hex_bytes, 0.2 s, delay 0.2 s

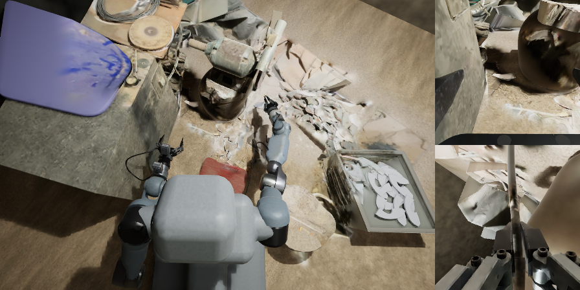R 306 1220 710, -18 34 92, -79 51 -34, 9. L -246 1060 379, 17 27 95, 98 0 -17, 101. Camera 1421, -1 96 30, 100 1 0

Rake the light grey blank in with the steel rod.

800800800800800800FFF800800800800800800000
